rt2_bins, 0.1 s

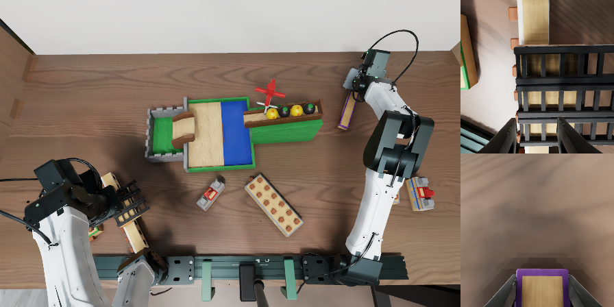R 629 -416 14, 62 -28 -73, -41 -91 1, 31. L 158 362 132, 14 10 -99, 52 -86 -1, 29. Camera 60 37 806, 34 2 -94, 0 -100 -2

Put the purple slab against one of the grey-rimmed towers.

0 119 126 136 131 130 118 206 128 128 128 128 128 128 177
